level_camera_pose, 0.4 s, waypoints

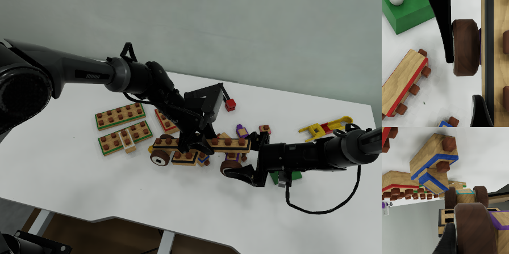R 105 519 266, -84 50 19, -28 -11 -95, 75. L 48 492 292, 61 74 -28, -30 -11 -95, 31. Camera 643, 0 82 57, 100 0 0
R526630317416550519472489405075 L512623323561574472470489405031

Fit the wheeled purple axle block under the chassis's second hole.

R526629318416551521470490405034 L512623323561574472470489405001
